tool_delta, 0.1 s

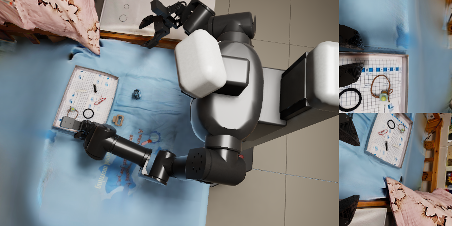R -146 986 646, -81 58 -9, -12 0 99, 92. L -462 1155 232, -64 76 15, 22 -1 98, 25. Camera 1263, 0 96 27, 100 0 0

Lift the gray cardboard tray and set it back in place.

L494496518501499501496
